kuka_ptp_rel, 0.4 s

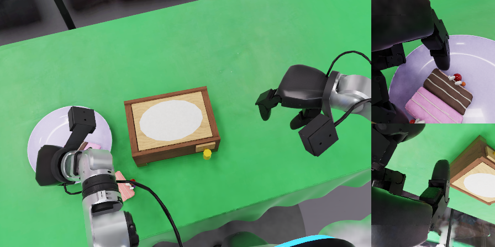R joints -36 -82 44 13 -4 -43 9, 262 -210 176, -1 12 -99, 59 80 9, 43, tips 13 54 133, 12 106 128, -32 41 64. L joints -47 12 1 57 25 59 23, 376 226 34, 17 -21 -96, -58 -81 8, 78, tips -2 -39 124, -2 -131 133, -39 -44 57. Camera 72 59 771, 38 -13 -92, -34 -94 0

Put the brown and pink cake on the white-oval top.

R: GRIP(50.0)
L: PTP_REL {A1 -0.17, A2 -0.47, A3 0.36, A4 0.95, A5 -0.25, A6 -0.60, A7 0.93}
L: GRIP(71.5)
